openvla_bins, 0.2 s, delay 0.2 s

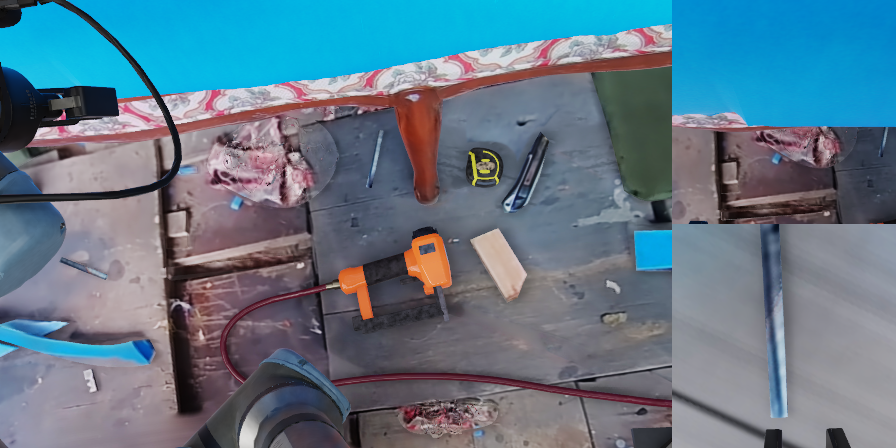R 1086 205 980, 17 35 92, 82 -56 7, 23. L -275 -116 726, 14 -14 98, 98 -9 -16, 87. Camera 1228, -18 -36 -92

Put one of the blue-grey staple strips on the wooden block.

110 115 156 130 129 125 66 128 128 128 128 128 128 254
